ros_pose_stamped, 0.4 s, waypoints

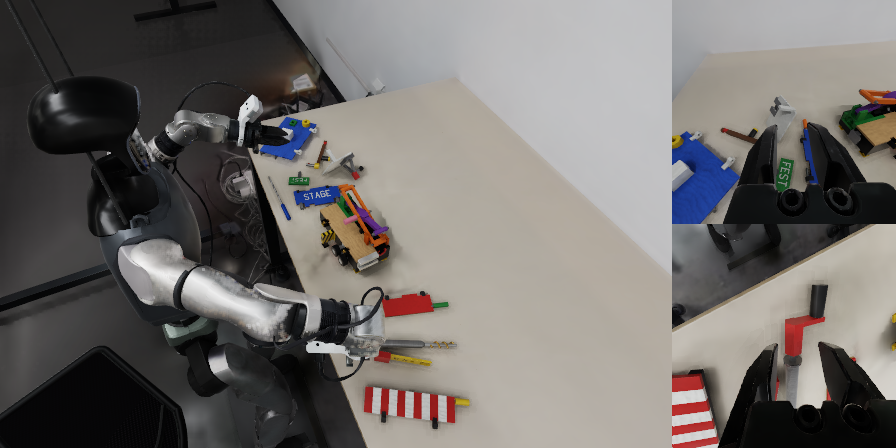R 289 -259 39, 13 36 -92, 38 84 38, 32. L 324 232 166, 93 -19 -32, -20 -98 0, 24. Camera 117 -545 792, 26 58 -77, 92 -40 0
right_pose: {position: {x: 0.2892, y: -0.2594, z: 0.0388}, orientation: {x: 0.206, y: 0.959, z: 0.192, w: 0.028}}
right_gripper: {position: 0.0320}
left_pose: {position: {x: 0.3236, y: 0.2316, z: 0.1663}, orientation: {x: 0.809, y: -0.083, z: 0.579, w: 0.057}}
left_gripper: {position: 0.0236}

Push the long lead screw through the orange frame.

right_pose: {position: {x: 0.2904, y: -0.2521, z: 0.0186}, orientation: {x: 0.207, y: 0.959, z: 0.193, w: 0.027}}
right_gripper: {position: 0.0326}
left_gripper: {position: 0.0239}
